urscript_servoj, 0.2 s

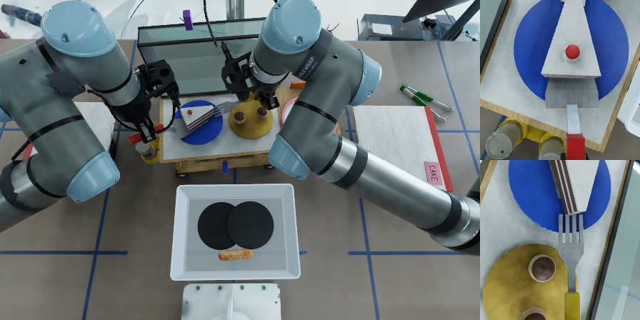R joints 40 -42 96 -90 105 -48, 572 -81 241, 28 8 -96, 89 36 29, 15. L joints -44 -128 -110 -70 -120 7, 466 180 243, 0 0 -100, -90 -43 0, 17. Camera 177 -26 811, 35 -1 -94, -2 -100 0
servoj([0.7025, -0.7377, 1.6725, -1.5719, 1.8411, -0.8449]) # right
rq_move(212) # right
servoj([-0.7758, -2.2289, -1.9226, -1.2197, -2.0913, 0.1189]) # left
rq_move(207) # left

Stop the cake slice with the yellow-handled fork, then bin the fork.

servoj([0.7100, -0.7408, 1.6743, -1.5720, 1.8470, -0.8494]) # right
rq_move(253) # right
servoj([-0.7728, -2.2449, -1.9073, -1.2169, -2.0903, 0.1176]) # left
rq_move(254) # left
